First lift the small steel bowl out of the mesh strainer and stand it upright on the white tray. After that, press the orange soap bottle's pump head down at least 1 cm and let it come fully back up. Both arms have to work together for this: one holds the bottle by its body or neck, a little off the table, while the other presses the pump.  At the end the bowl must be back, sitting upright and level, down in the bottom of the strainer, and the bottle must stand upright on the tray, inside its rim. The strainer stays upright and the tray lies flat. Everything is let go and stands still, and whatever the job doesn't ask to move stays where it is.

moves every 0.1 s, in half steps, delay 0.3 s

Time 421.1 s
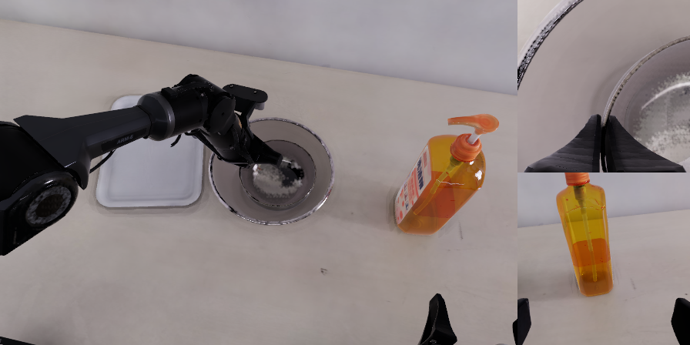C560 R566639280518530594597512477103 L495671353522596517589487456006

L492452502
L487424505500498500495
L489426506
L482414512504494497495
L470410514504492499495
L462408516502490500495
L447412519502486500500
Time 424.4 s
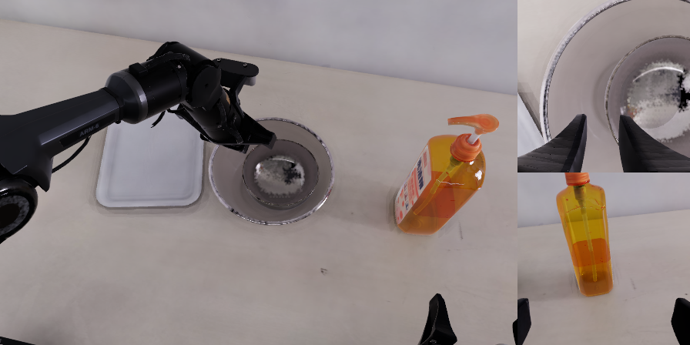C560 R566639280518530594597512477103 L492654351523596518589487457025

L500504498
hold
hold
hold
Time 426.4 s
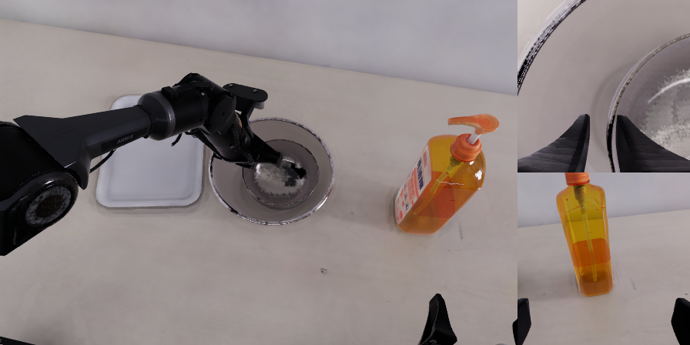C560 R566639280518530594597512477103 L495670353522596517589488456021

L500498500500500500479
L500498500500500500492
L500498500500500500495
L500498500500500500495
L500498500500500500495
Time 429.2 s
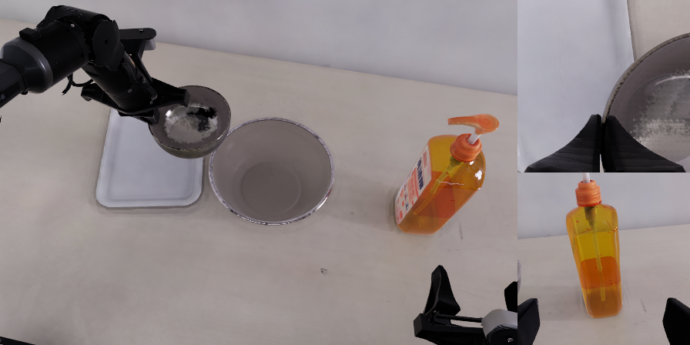C560 R566634290515526595598511482090 L454648361514597520599489487006

R510468569520500488491 L441540522506482499495
R510474559518500488491 L449546520506484499495
R508480549516500491495 L457550519506486499495
R505482538513500491500 L468538515504490497495
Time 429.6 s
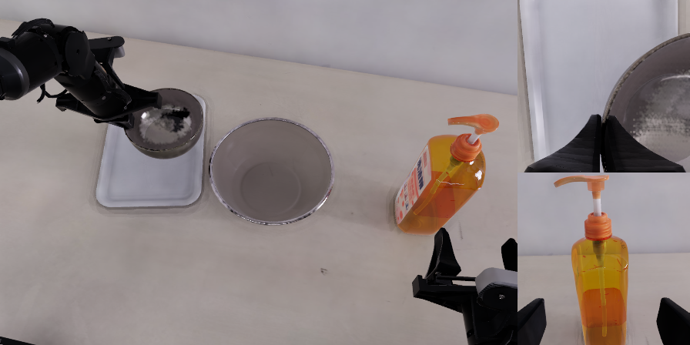C560 R567630302514518597599506485079 L443654363512597522599489497006

R504486528509500494500 L478532513504494497495
R504490522507500495500 L484526511504494497495
R504492518507500496500 L488526511504496499495
R503492516505500497500 L490522510
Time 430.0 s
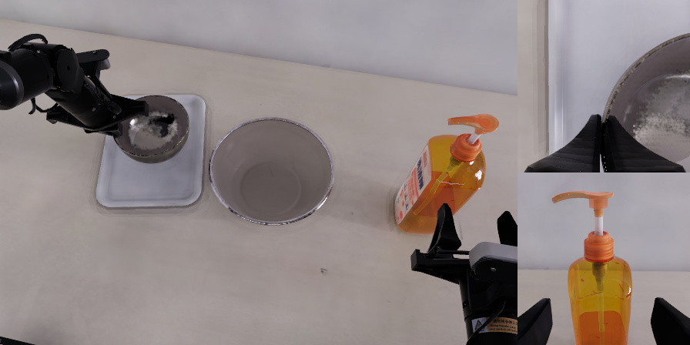C560 R568629309514511598599502486073 L436662365510597524599488503006

R503490514505500497500 L490518510504496499495
R502492512505500495500 L490514510
R502492510 L491508508
R502492508 L495508507
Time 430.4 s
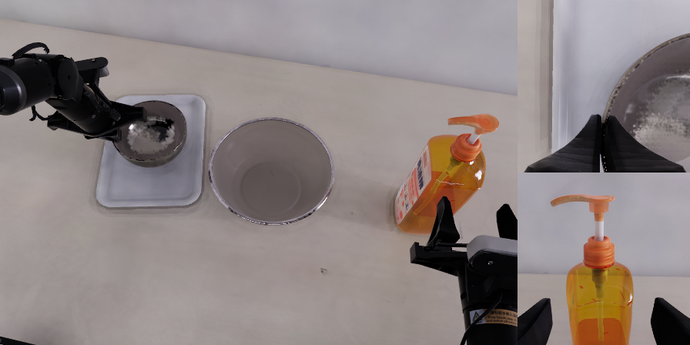C560 R568629311514510599599502486073 L434666365510596524599488504006

R501492506 L495512507
R501494506 L495512507
R501494506 L495508507
R501494504 L497502507
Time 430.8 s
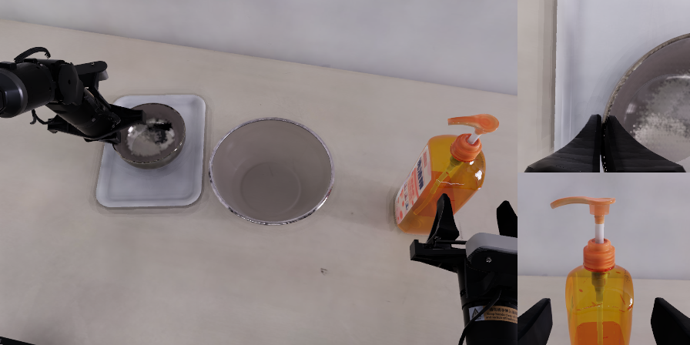C560 R568629312514509599599501486073 L434669366510596525599488505006

R502496502 L497498507
L497498507
L497498507
L499498504
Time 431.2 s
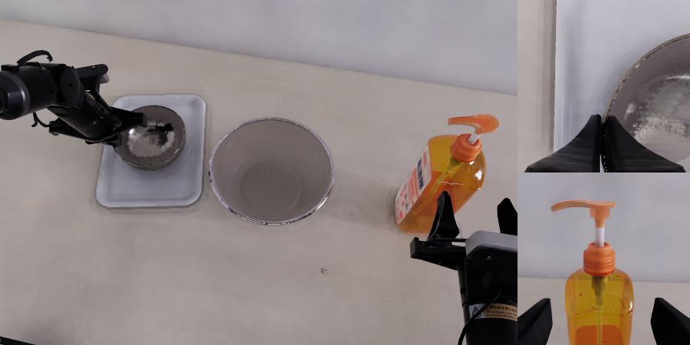C560 R568628313514508599599500486073 L433670366510596525599488505006

L499498504
hold
hold
hold
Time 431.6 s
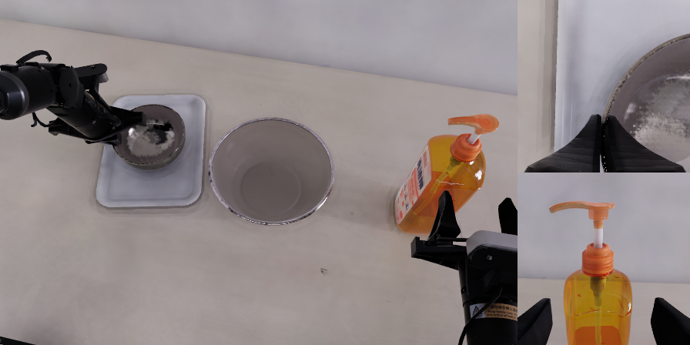C560 R569628313515507599599500485073 L433670366510596526599488505006

hold
R498500513 L500500502500498500520
R498500523 L500498502500498500520
R500498549 L500498500500500500514
R502496569
R506498580 L499494496
R510500580 L499486494
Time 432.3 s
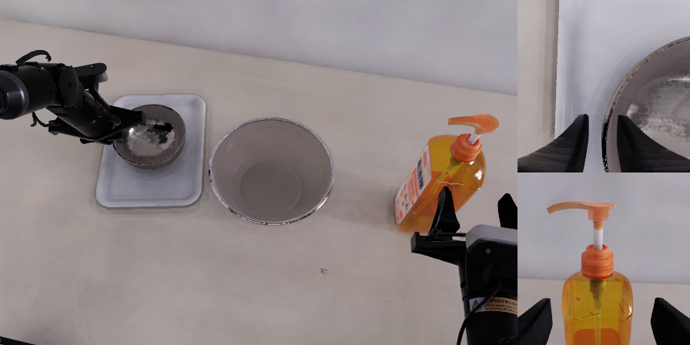C560 R569628316514508599599500486073 L433670367510596526599488506024

R510502569 L500462488
R508502562 L500438482
R506502542 L509420476504506497500
R503504526 L521414471505510497500
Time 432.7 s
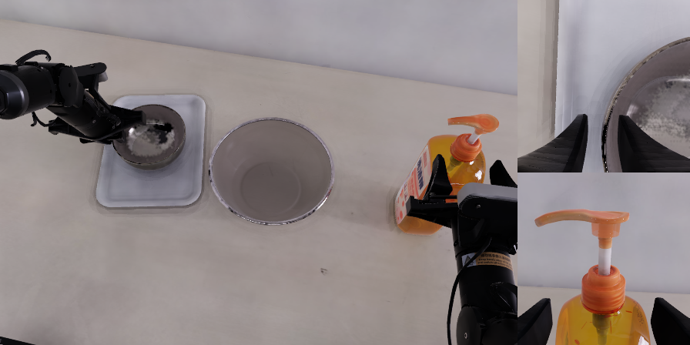C560 R570628328514508599599499486073 L433669366510596526599488506024

R502504512 L523428473505512497500
R501504506498502502460 L541438469507518496496
R500504502498502502460 L556442466509524494500
R500504500498500502460 L566444462511526494500
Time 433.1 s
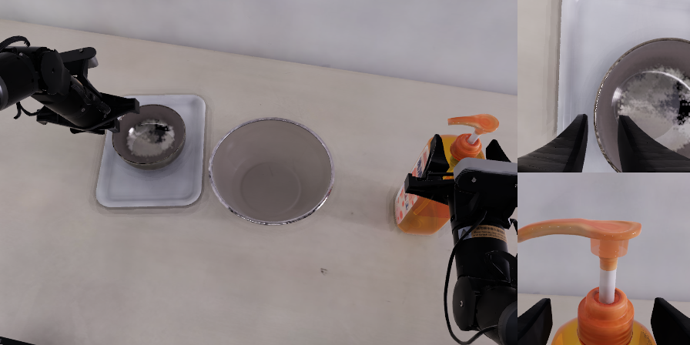C560 R570628335514507599599499486073 L434657364512595529599486504024

R500504500498500502462 L571450457511528492500
R500504500498500502466 L575456456511530492500
R500504500498502502467 L577460458513532491500
R500504500498502502467 L580460460515532493492
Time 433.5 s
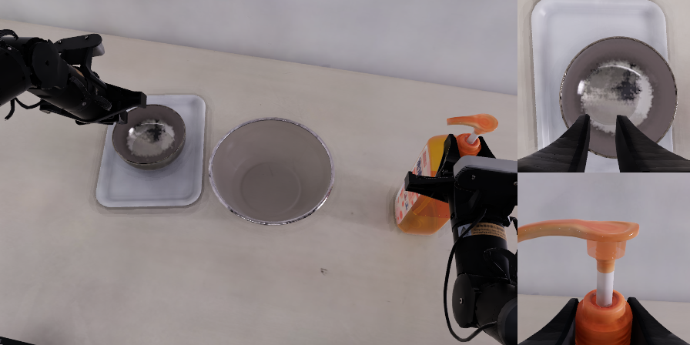C560 R570628336514507599599499486035 L442647361519592534598482493021

L578458462515530493492
L578456462516530491500
L578456462516530491500
L578456462516530491500
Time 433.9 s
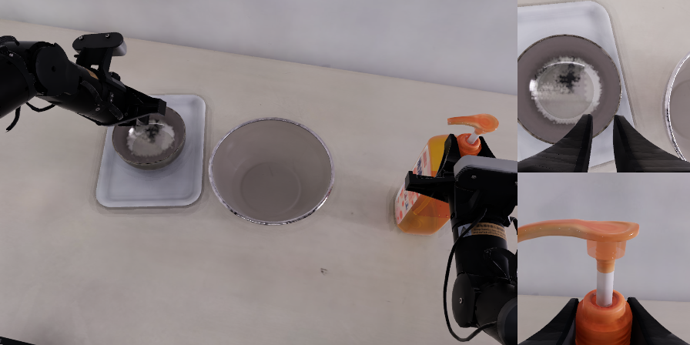C560 R571628336514507599599500486035 L456639355530588537594478474014

L578456462516530491500
R500498498 L578456462516530491494
R500494498 L578452464518532490494
R500490498 L581450465520530490500
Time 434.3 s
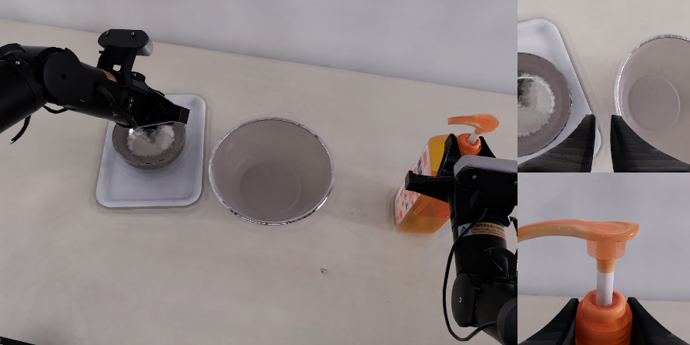C560 R571628336515507599599500485035 L468633350541583539588476458013

R497480496498498500490 L581446465520530490500
R495470497 L581444465520530488500
R495460495502496500490 L579444466520530488500
R486452493506492499490 L579444466520530488495
